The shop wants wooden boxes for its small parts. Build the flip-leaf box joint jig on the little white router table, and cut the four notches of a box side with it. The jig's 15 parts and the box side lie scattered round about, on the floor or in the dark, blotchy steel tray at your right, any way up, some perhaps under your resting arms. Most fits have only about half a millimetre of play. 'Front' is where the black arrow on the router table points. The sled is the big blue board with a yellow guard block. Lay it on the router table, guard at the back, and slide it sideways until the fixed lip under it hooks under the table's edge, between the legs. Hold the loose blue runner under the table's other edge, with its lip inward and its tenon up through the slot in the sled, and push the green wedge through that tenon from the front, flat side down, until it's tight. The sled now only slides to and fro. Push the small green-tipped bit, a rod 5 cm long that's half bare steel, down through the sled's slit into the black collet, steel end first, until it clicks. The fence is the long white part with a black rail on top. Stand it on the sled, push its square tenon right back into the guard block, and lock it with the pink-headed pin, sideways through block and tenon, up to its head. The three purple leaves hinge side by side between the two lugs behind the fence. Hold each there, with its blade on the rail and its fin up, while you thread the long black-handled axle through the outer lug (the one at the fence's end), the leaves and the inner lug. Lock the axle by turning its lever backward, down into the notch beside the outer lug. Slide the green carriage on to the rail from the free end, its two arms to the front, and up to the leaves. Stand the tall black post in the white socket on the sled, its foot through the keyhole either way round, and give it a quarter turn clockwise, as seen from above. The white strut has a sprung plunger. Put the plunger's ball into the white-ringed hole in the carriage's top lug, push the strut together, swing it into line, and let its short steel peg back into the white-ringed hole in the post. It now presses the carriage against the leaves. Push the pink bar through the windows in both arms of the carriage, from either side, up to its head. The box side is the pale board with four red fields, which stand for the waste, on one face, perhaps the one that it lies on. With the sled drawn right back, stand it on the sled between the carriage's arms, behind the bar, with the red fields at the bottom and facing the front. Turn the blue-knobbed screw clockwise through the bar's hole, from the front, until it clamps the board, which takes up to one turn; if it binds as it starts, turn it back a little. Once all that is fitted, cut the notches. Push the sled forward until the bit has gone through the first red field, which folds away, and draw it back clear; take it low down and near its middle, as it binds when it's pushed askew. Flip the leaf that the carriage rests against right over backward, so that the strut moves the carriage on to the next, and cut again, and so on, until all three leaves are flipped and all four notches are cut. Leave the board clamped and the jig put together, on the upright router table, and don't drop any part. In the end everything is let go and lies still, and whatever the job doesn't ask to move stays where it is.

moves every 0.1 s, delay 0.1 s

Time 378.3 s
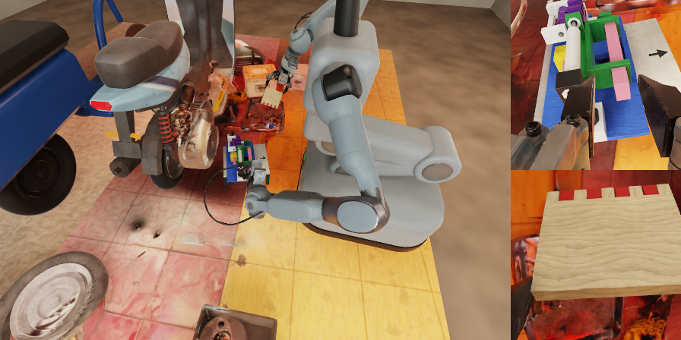C550 R521697545469595510405470489098e606597591 L499719443490541591598517503028e575645335

R460491438512474493490
R460492439512474494490
R462495441512473494490
R464498443513472495490
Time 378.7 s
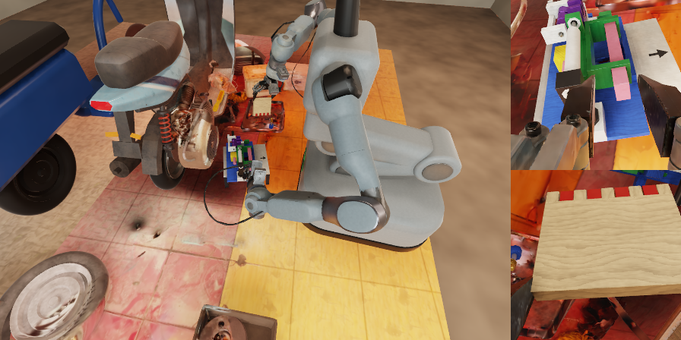C550 R507695523474596514413483454098e567613592 L499719443490541591598517503028e575645335

R466501450514471498490
R467503454514470500490
R474508453512470501490e429475447
R475510454510470503490e442474447
